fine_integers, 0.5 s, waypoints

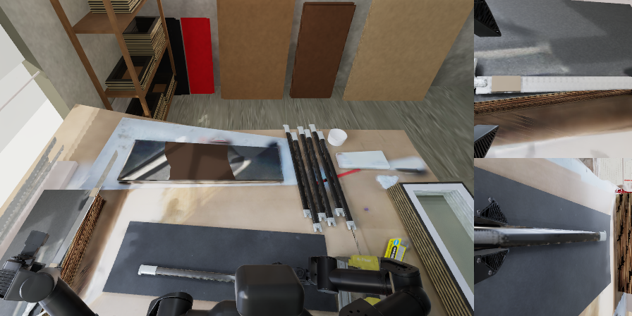R 228 16 35, 4 85 -52, 100 -4 0, 32. L 190 816 217, 33 34 -88, -5 -93 -37, 103. Camera -45 55 1185, 65 3 -76, 5 -100 0
22847,1553,3455,-16358,-15709,-9252,3219,18969,81586,21731,-27327,1603,-4482,10300

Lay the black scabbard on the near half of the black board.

22687,1604,2526,-16337,-15688,-9245,0,18982,81549,21794,-27323,1601,-4477,10300
